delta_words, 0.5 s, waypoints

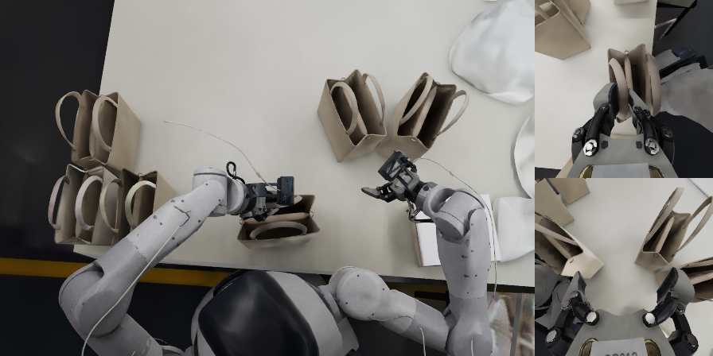R 288 1144 280, -61 56 55, 68 1 74, 126. L 18 1144 187, 61 79 1, 2 0 -100, 15. Camera 1510, 0 97 22, 100 0 0

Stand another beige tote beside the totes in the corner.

L left 83 down 2 away 10 ccw 33 close 15
